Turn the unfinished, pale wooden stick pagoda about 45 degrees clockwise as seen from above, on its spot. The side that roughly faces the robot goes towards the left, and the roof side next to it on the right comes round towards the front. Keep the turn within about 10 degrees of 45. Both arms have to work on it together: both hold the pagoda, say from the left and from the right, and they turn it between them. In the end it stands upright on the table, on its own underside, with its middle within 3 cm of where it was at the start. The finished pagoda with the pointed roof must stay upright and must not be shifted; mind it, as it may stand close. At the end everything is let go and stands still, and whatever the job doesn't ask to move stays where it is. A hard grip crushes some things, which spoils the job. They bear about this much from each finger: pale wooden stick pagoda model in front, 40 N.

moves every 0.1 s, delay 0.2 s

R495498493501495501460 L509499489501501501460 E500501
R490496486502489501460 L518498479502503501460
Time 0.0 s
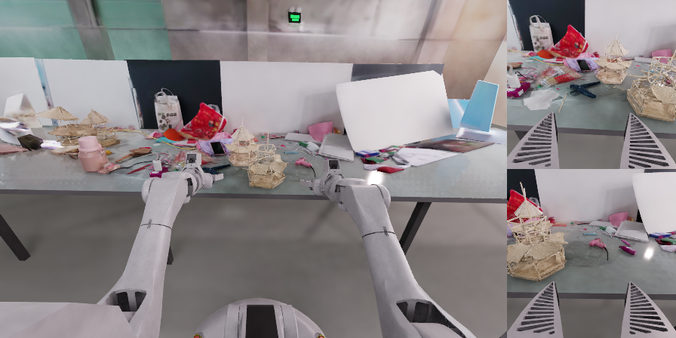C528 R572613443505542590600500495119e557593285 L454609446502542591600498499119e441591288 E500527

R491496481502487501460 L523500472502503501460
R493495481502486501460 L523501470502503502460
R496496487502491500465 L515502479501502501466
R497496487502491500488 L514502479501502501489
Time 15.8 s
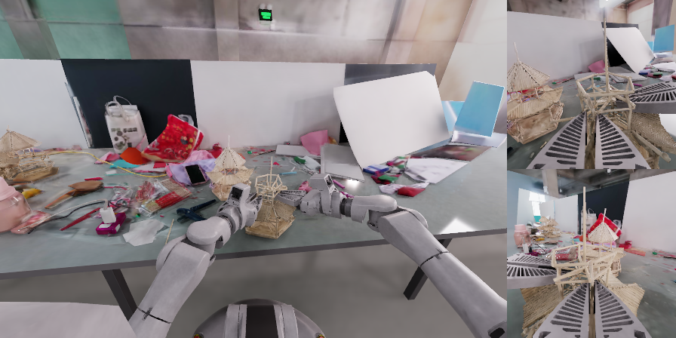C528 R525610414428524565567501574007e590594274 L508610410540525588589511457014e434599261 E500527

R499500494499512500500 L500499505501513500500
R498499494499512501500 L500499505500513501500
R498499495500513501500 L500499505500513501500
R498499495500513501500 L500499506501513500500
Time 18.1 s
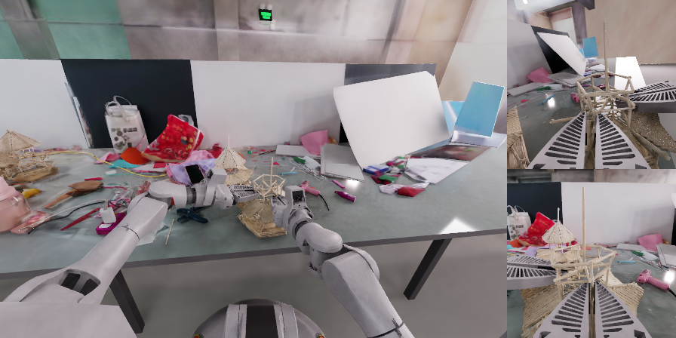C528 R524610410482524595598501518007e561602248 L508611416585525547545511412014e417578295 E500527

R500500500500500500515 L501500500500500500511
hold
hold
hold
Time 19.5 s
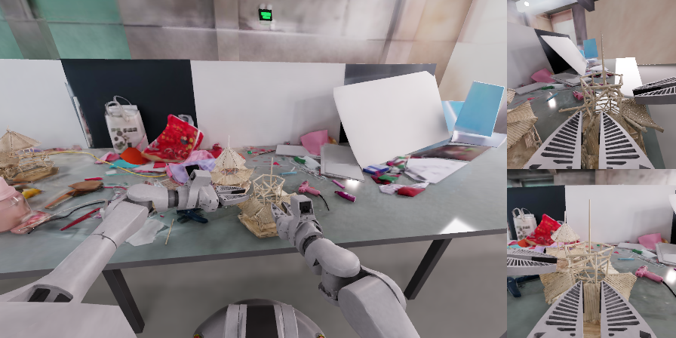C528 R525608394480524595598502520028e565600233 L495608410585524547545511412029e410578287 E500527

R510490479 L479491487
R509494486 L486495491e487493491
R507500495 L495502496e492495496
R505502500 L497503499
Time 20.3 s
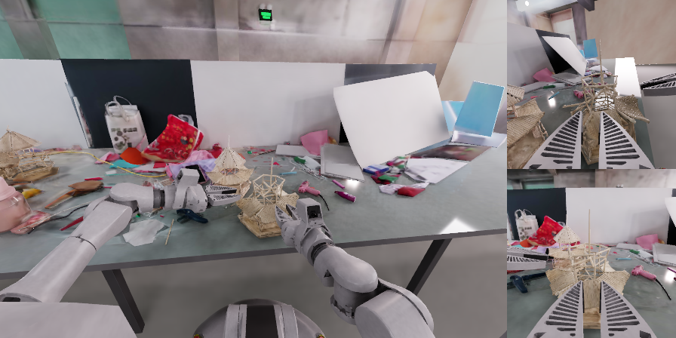C528 R527605387481524595598502519028e566598226 L489605406585525546545511411029e405576283 E500527

hold
hold
hold
hold
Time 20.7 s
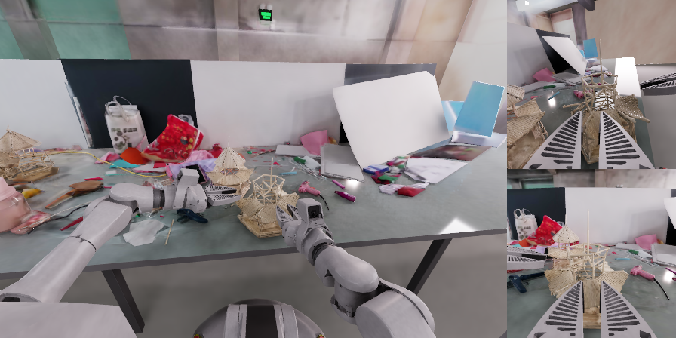C528 R528605387481524595598502519028e566598226 L489605406585525546545511411029e405576283 E500527

hold
hold
hold
hold
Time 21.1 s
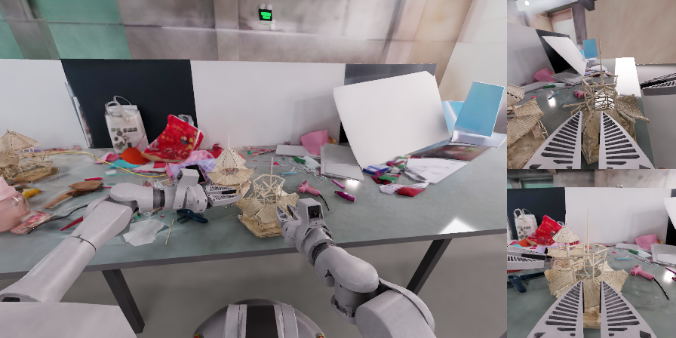C528 R528605387481524595598502519028e566598226 L489606406585525546545511411029e405576283 E500527

hold
hold
hold
hold
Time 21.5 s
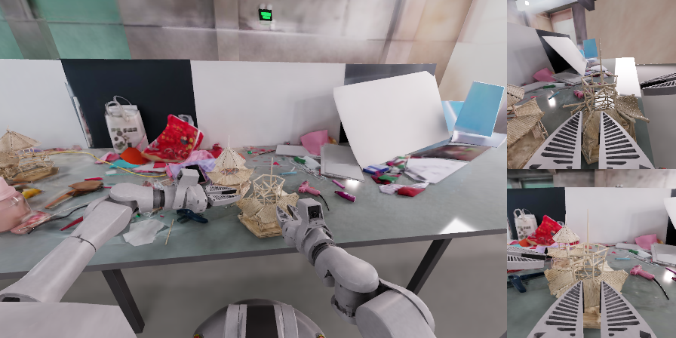C528 R528605387481524595598502519028e566598226 L489606406585525546545511411029e405576283 E500527

hold
hold
hold
hold
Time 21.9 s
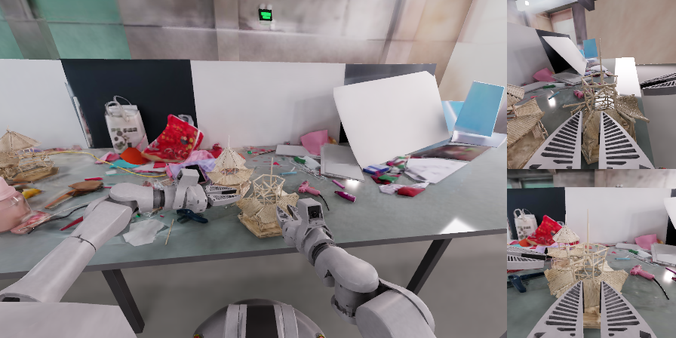C528 R528605387481524595598502519028e566598226 L489606406585525546545511411029e405576283 E500527

done
